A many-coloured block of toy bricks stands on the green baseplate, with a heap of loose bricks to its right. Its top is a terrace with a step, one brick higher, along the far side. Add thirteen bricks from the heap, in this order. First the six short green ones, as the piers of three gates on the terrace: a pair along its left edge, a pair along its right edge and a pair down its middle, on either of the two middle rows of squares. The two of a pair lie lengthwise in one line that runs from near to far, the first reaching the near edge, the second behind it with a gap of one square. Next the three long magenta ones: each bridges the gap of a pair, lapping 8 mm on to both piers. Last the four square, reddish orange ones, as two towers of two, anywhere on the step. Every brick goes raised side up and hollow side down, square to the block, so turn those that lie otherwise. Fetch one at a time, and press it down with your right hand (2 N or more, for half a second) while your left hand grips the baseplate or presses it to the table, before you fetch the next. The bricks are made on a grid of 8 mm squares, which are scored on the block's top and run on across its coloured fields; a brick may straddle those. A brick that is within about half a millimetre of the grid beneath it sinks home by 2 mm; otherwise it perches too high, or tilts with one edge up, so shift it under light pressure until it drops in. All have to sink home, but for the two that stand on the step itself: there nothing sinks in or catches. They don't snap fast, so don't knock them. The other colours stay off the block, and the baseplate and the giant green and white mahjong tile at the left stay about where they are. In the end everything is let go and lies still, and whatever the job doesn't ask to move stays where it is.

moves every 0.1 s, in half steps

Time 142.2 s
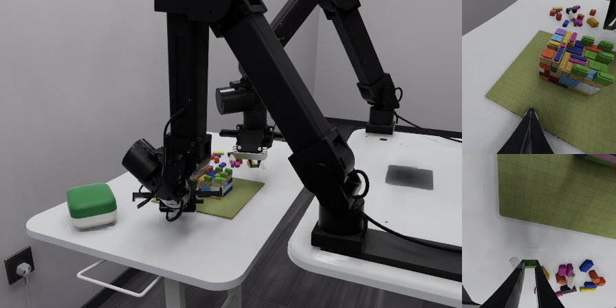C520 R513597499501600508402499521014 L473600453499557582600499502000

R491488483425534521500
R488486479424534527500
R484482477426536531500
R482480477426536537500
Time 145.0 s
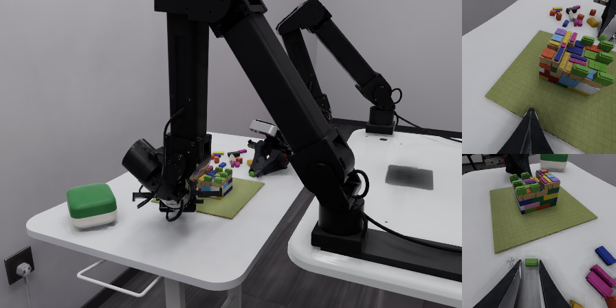C520 R512602494437547439430500572023 L473600453499557582600499502000

hold
hold
R498492500
R500486500
R500478502
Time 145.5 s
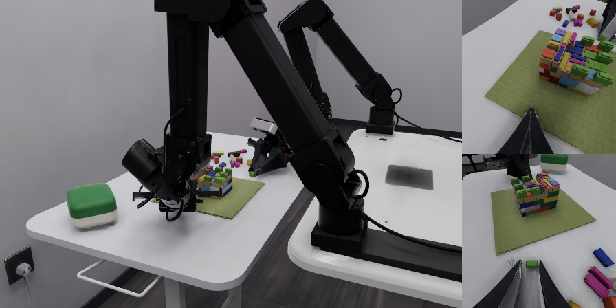C520 R512600494437547438430499571023 L473600453499557582600499502000

R502476504500502500500
R502478502504516494500
R502482500507530489500
R498490502511556481500
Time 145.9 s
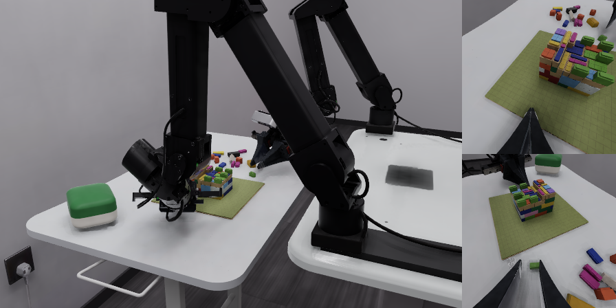C520 R513596494432551448438498579023 L473600453499557582600499502000

R496496506512574473500
R495500508510588467500
R499506512507596461500
R503510516503600458500
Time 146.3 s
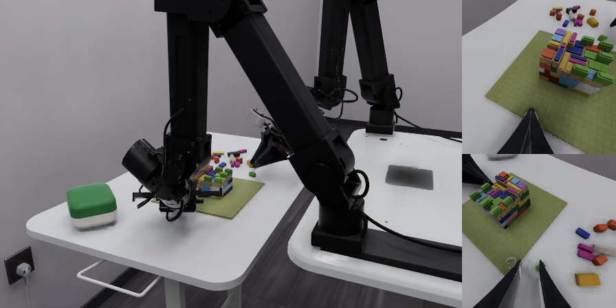C520 R511594491427567487483501599023 L473600453499557582600499502000

R510510521501600458500
R514508523495600458500
R516506521493598460500
R518508521489590465500
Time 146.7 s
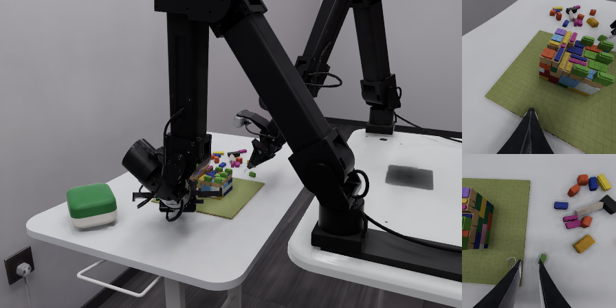C520 R511595491450584520541503591023 L473600453499557582600499502000

R521510521490582469500
R517508517492560478500
R513508513495542486500
R509504511500522494500
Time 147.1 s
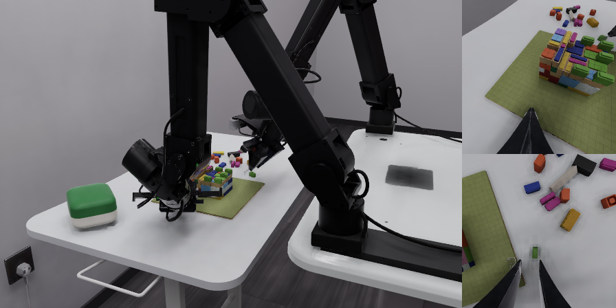C520 R513597492469591528569501572023 L473600453499557582600499502000

R505498510502512498500
R501496508
R501496508
R501496508
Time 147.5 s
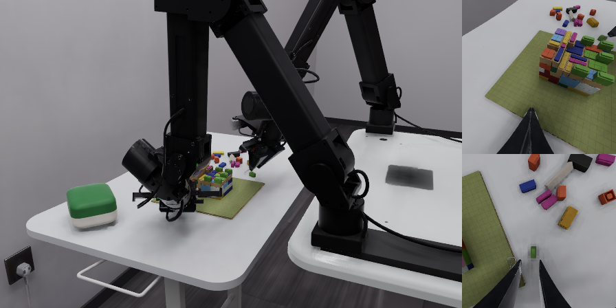C520 R513597493471591528571501570023 L473600453499557582600499502000

R501496508
R498496506
R498496504
R498498504
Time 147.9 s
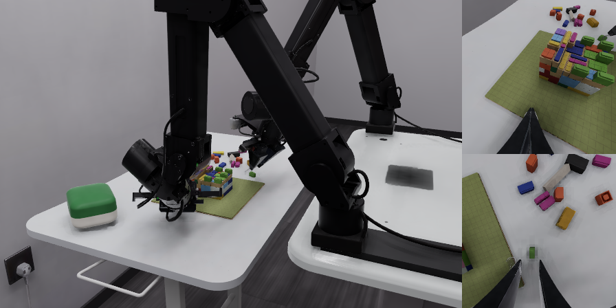C520 R513596493471591530572500570023 L473600453499557582600499502000

hold
hold
hold
R498510502500498500494
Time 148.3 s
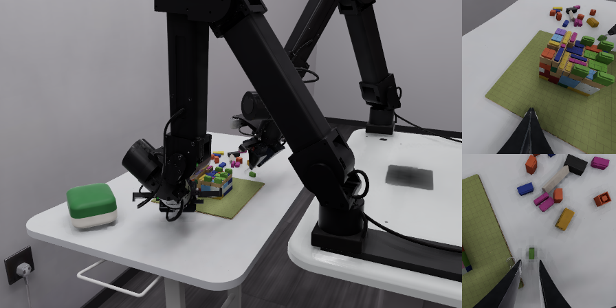C520 R513596493471591530572500570021 L473600453499557582600499502000

R494520504500498500494
R494522504
R494516504
R494512502
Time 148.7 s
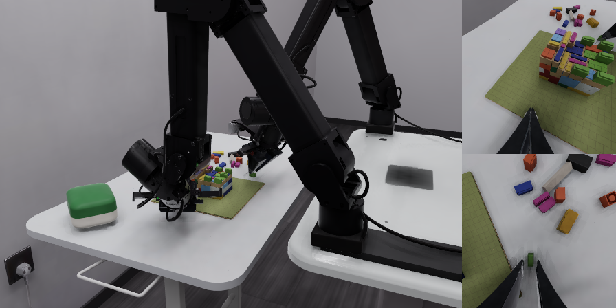C520 R512600494471591530572500570017 L473600453499557582600499502000

R496510502
R498508500
R500506500
hold
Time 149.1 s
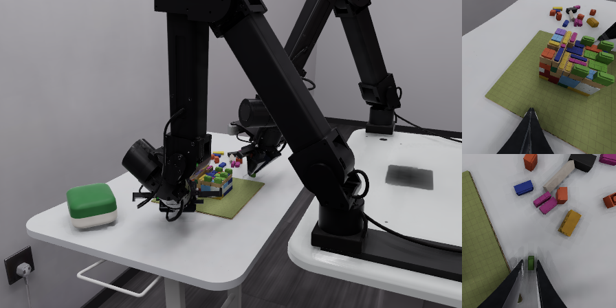C520 R512601495471591530572500570017 L473600453499557582600499502000

hold
hold
hold
R500500500500500500488
R500500500500500500488
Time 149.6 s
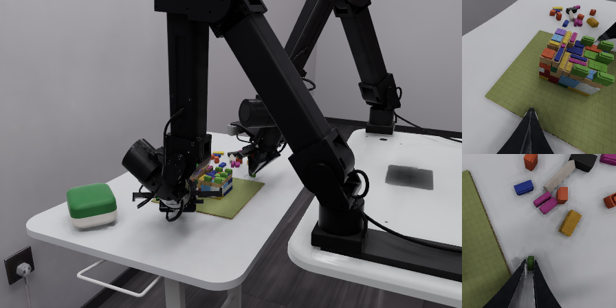C520 R512601495471591530571500570008 L473600453499557582600499502000

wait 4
R500496500
R500492500
R498484496
R493476492500498500500
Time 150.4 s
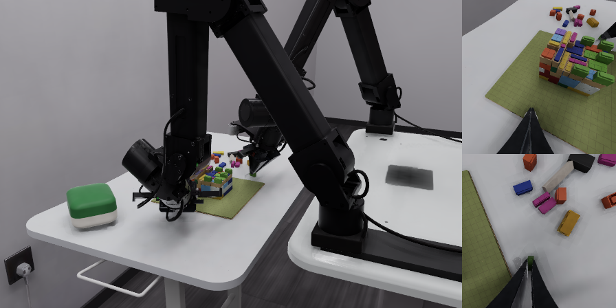C520 R512600495471591531571499570006 L473600453499557582600499502000

R478458477500490502500
R467446464500482502500
R452430445500472502500
R443422434500468500500
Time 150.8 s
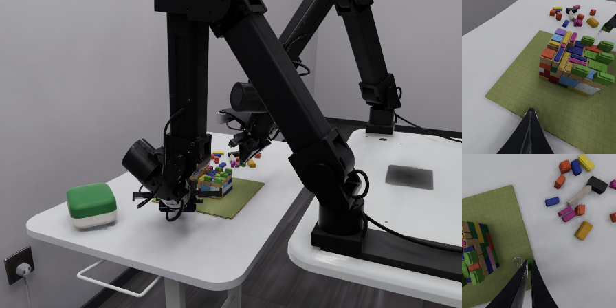C520 R504589487466590527562501578006 L473600453499557582600499502000

R439434426502464500500
R441456426502462498500
R454490439504466496500
R460508447502472498500
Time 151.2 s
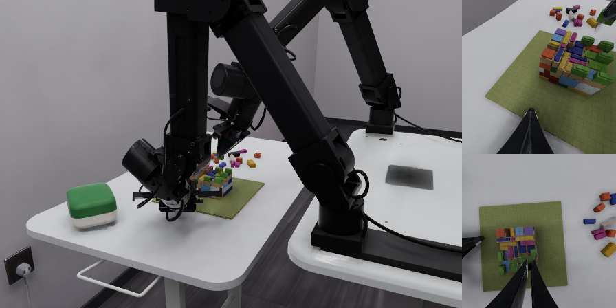C520 R492583474460590520545500589006 L473600453499557582600499502000

R476520466500482498500
R486522477498488500500
R491516487498494500500
R495512490
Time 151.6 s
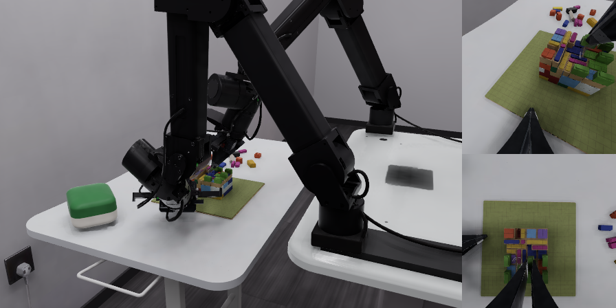C520 R490587472460590518539498592006 L473600453499557582600499502000

R497508492
R497504492
R500502494
R500500494
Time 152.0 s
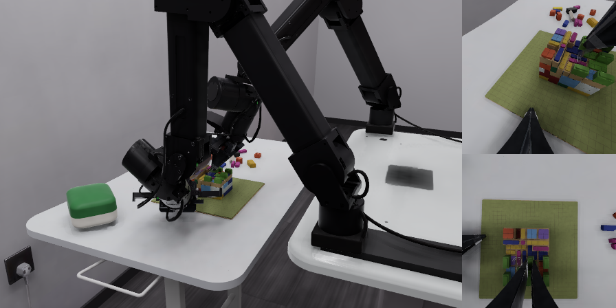C520 R489588471460590518539498592006 L473600453499557582600499502000

R500500494
R500498494
R500500494
R500500494
R500498496
hold
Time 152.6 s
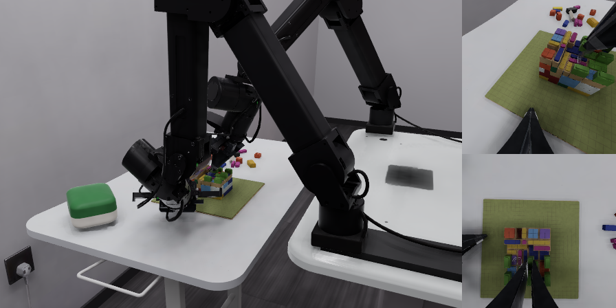C520 R489588471460590517538499592006 L473600453499557582600499502000

hold
R500502498 L500506500
R502506498498500498500 L500512498
R502508498 L502518496498498498500
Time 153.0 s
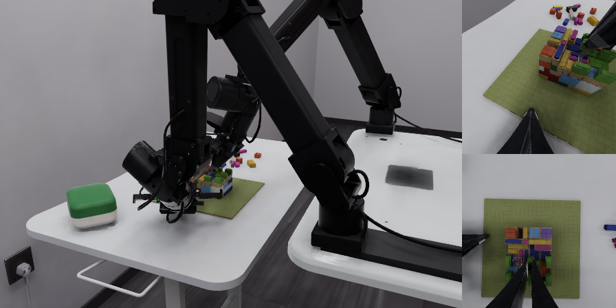C520 R489589470460590517538500592006 L473601453499556583600499502000

R502510500 L502518494496498498500
R500510502 L503522490492496497500
R500508502 L505528486488494495500
R502510502500500498500 L505528484488494495500
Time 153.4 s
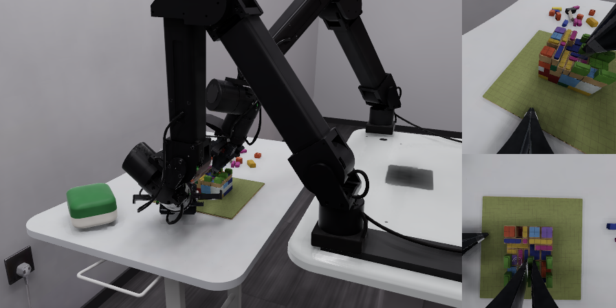C520 R490590470461590516538500592006 L473601453499555583600499502000

R506516504502500496500 L505526486488494495500
R512522505501500492500 L505526486488494495500
R519528507501500488500 L505526486488494495500
R518526505501500488500 L505526486488494495500
R518526505501498490500 L505526486488494495500
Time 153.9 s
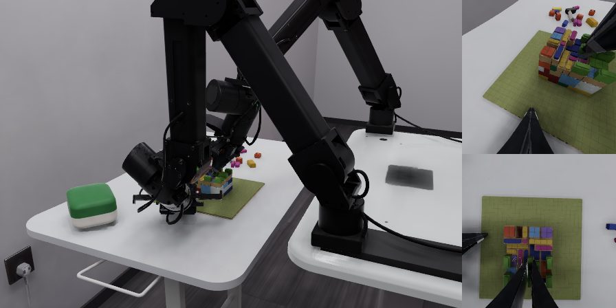C520 R490590470461590517538499592006 L473601453499555583600499502000

R517526507501500490500 L505524486488494495500
R517526507499500490500 L505524486488494495500
R518524505499500490500 L501516490492496497500
R518526503499500490500 L498506496496498500500
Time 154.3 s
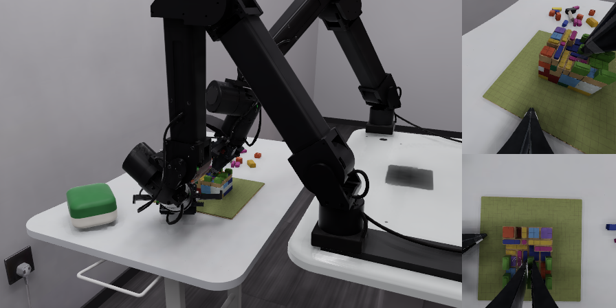C520 R489590471460590517538499592006 L473601453499555583600499502000

R510514501500500494500 L498498498
R502502500498500498500 L498492498498498502500
R498500500 L498492498
R496498500498500500500 L498490500
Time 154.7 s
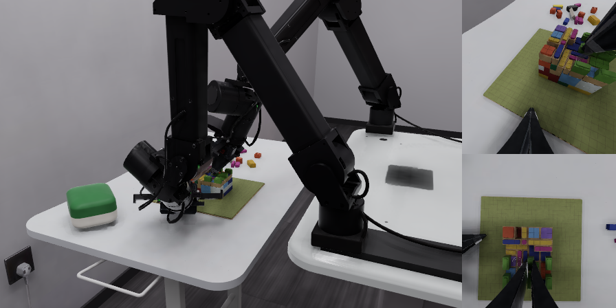C520 R489590471461590517538499592006 L473601453498557582600499503000

L496490500
L496492502
L498492504
L496490502
L496490502
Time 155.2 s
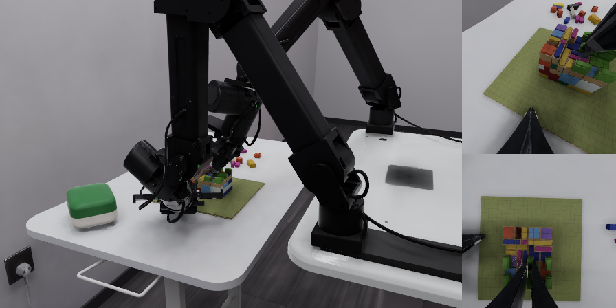C520 R489590471461590517538499593006 L473601452498558582600499503000

L498492504
L498492504
L498492504
L498492504
L498492504
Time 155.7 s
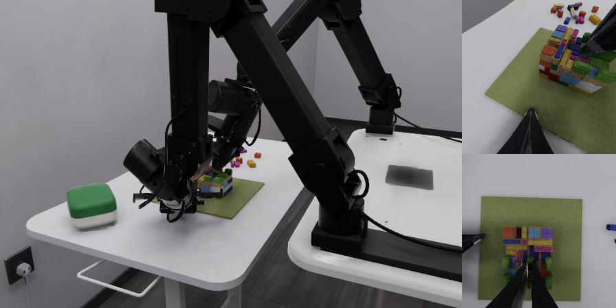C520 R489590471461590517538499593006 L473601453498558582600499503000

L500494504
L500496502
hold
hold
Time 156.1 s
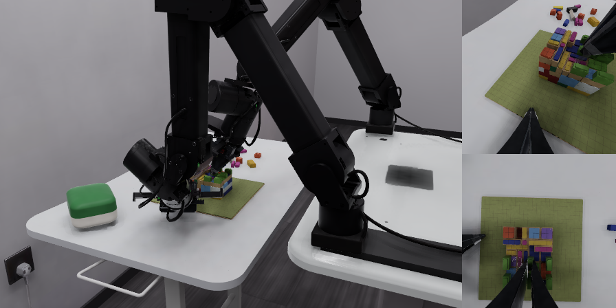C520 R489590471461590517538500593006 L473601453498557582600499503000

hold
hold
R500498498500500500513
R500498498500500500513
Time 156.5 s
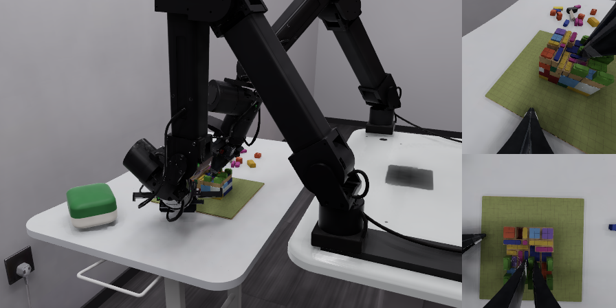C520 R489591470461591515538501593013 L473600453498557582600500503000

R500492502502502502509
R500486504
R500478506
R498470506
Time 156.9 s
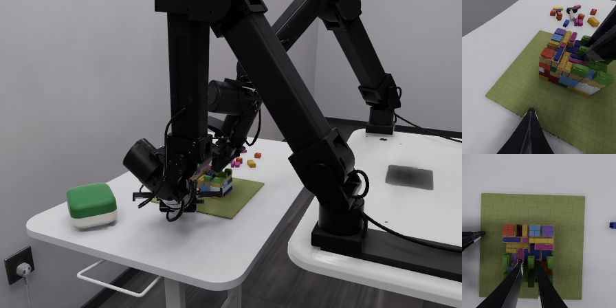C520 R490590470462591515538500593018 L473600453498557582600500503000

R499464514502492502500
R500464522502482502500
R507476544502456498500
R510486563502436496500
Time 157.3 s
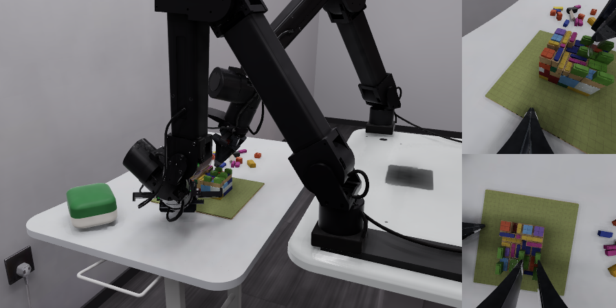C520 R492587476462592508521500598018 L473600453498557582600500503000

R514494581504412494500
R516500585506396494500
R518506587508388493500
R520510589510384493500
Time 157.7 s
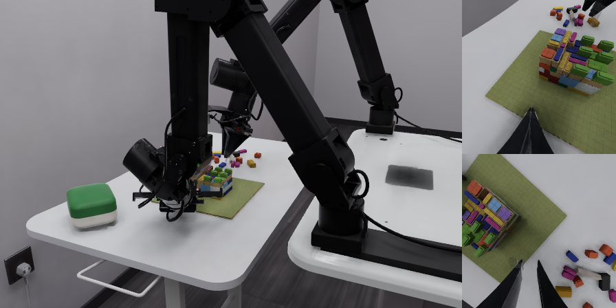C520 R495588494471595487462501592018 L473600453498557582600500503000

R526512588512384493500
R532514590513384491500
R532516590516382493500
R534518590518382493500
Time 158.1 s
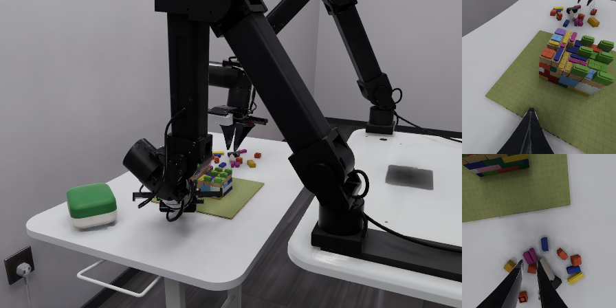C520 R499591512488597479411499546018 L473600453498557582600500503000

R536518590518384495500
R539518592518384495500
R536518590518390499500
R534516586518398499500
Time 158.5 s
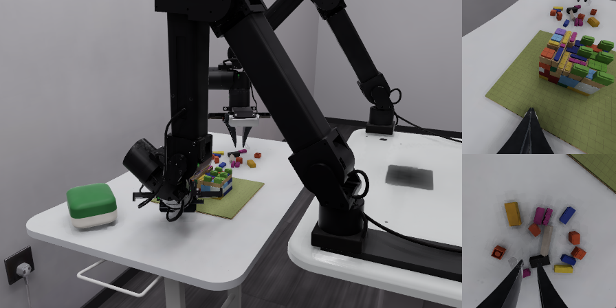C520 R504595529501599485402498480018 L473600453498557582600499503000

R527510564514422499500
R521506545510442499500
R514502521504466498500
R511500509502484498500
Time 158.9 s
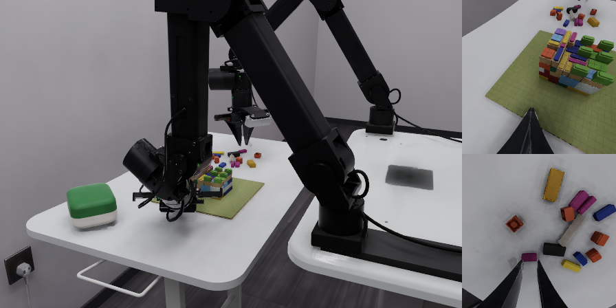C520 R506596536503599490413498450018 L473600453498557582600499503000

R508500501502496496500
R506498502
R508498501
R508498501
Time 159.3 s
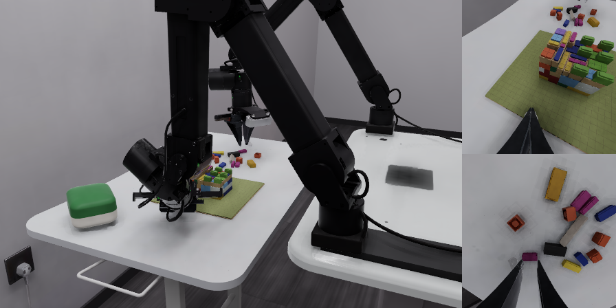C520 R507596537504599490414498449018 L473600453498557582600499503000

R506498502
R504500500
hold
hold
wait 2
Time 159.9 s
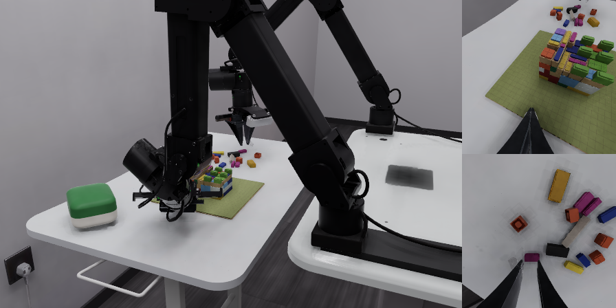C520 R507596537505599491414499449018 L473600453498557582600499503000

R500504500515500509513
R500510500531502518513
R492512501544502529507
R484512507551504537500
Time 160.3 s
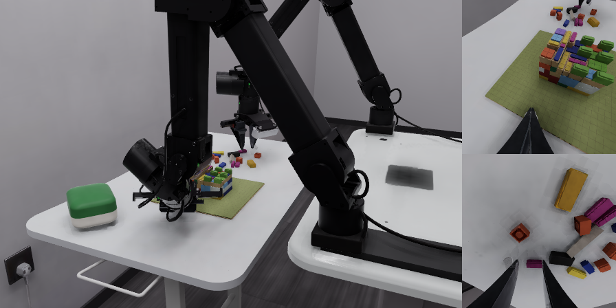C520 R509599535495599510415501448031 L473600453498557582600499503000

R483510509546506533500
R483504509538506527500
R485498509521504519500
R489496509509504509500
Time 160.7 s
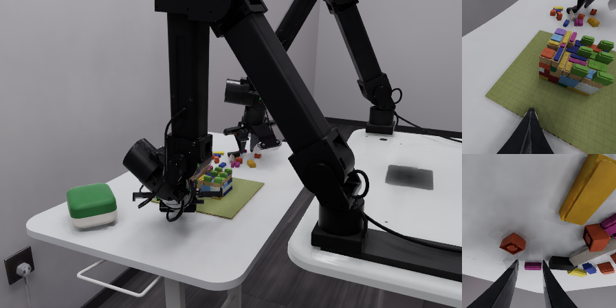C520 R508601536484594530414501449031 L473600453498557582600499503000

R490498507502502506500
R492502507
R492504507
R496506506
